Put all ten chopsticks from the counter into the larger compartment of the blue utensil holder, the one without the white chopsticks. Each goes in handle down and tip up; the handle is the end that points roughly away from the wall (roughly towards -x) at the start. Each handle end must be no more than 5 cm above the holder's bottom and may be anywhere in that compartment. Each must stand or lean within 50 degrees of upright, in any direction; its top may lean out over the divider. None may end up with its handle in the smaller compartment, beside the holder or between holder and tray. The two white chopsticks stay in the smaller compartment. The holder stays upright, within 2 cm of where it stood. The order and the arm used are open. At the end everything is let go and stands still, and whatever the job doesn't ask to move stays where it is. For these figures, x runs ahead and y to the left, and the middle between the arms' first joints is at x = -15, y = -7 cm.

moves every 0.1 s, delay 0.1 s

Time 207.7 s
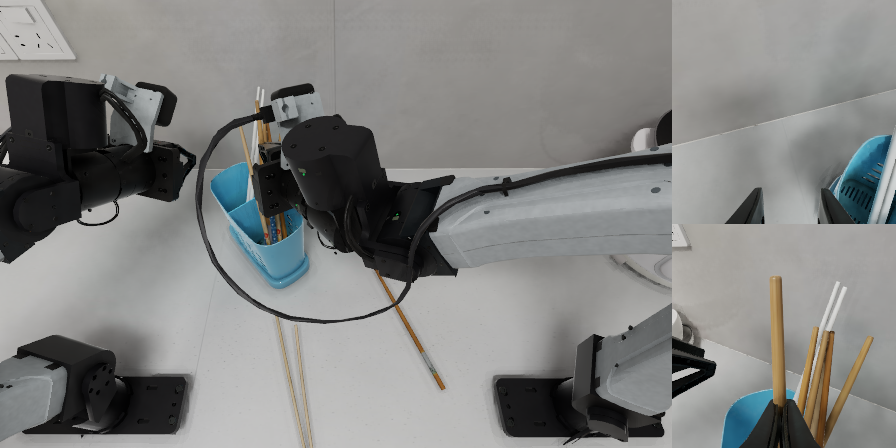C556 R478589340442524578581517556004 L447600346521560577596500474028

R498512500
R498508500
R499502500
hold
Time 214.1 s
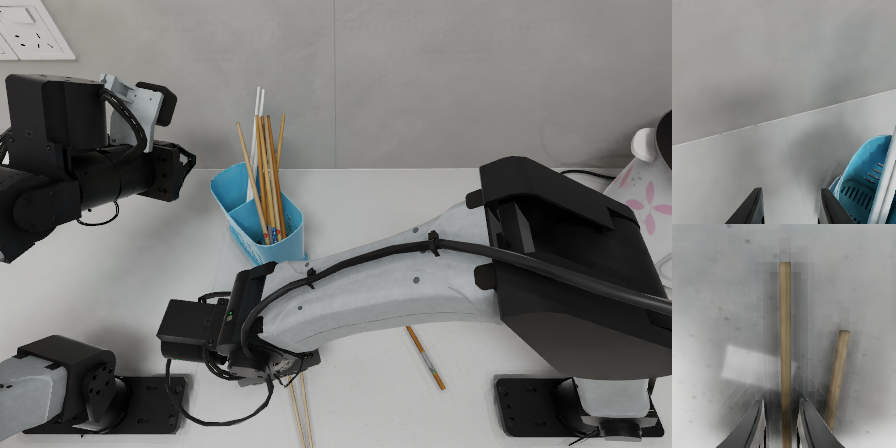C556 R482644289495598519596499529018 L447600346521560577596500474028

R503501500500500499494
R503501500500500499495
R503501500500500499495
R504501501500500498495
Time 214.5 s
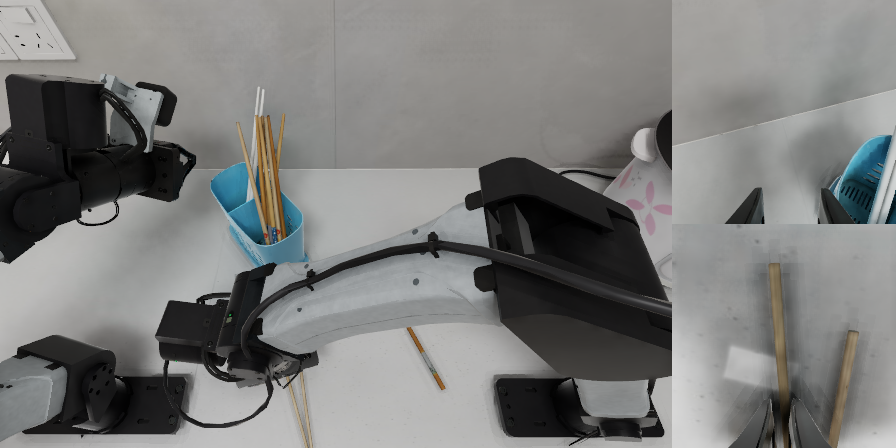C556 R481644289494598519596500529010 L447600346521560577596500474028

R504501500500500498495
R505501500500500498495
R509488501501500496500
R512475503502500494500
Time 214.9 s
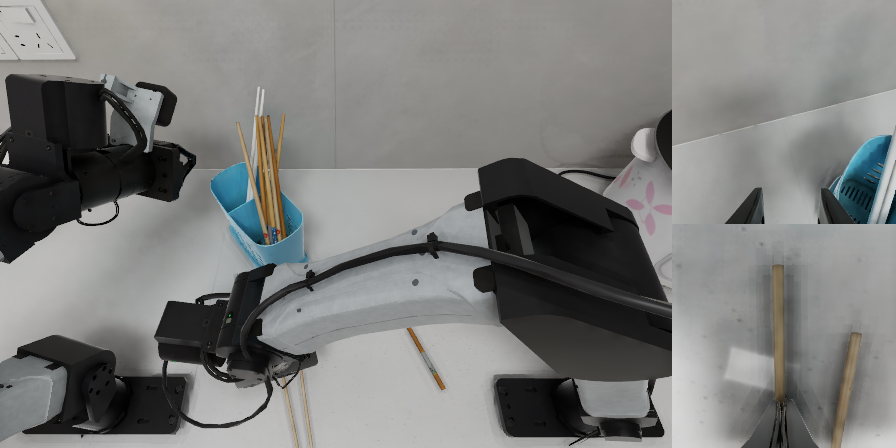C556 R481644289494598520596500529003 L447600346521560577596500474028

R507449510509498501500
R494423517517496511507
R485402524525493523500
R480388528531489532500
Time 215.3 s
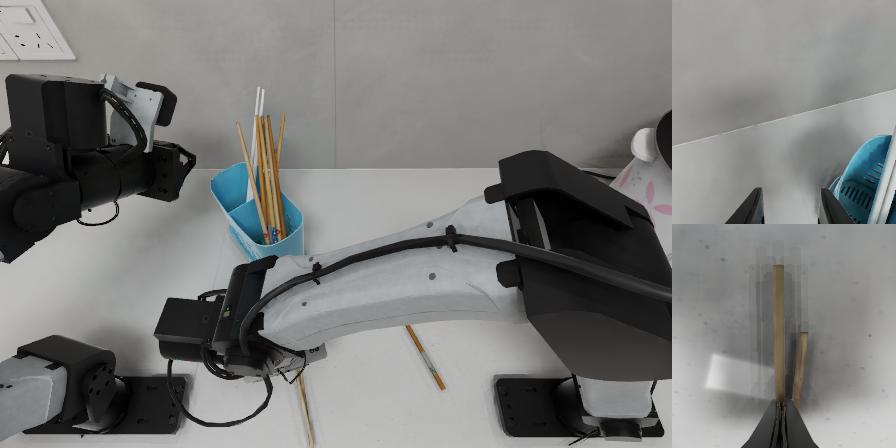C556 R485637292498596527595494530003 L447600346521560577596500474028

R483391531534488535500
R487401533536489535500
R487408537537492533500
R486407539538495533500
